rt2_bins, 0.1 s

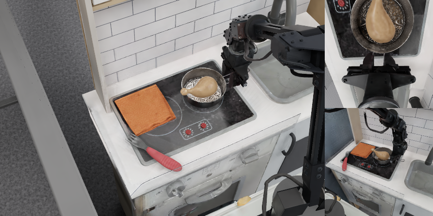R 329 -56 44, 0 0 -100, 100 -2 0, 23. Camera -158 331 766, 53 -24 -81, -41 -91 0

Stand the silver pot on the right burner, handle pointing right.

0 128 128 126 128 128 128 255
